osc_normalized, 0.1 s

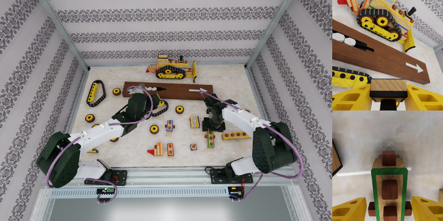R 228 -231 42, 1 0 -100, -7 -100 0, 46. L 355 71 179, 83 -37 -40, -7 -80 60, 31. Camera -102 2 848, 49 1 -87, -1 -100 -1

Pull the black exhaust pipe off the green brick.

[0.000, -0.001, 0.025, 0.000, 0.000, 0.000, 0.01, 0.023, 0.042, -0.028, 0.102, 0.019, -0.012, 1.00]
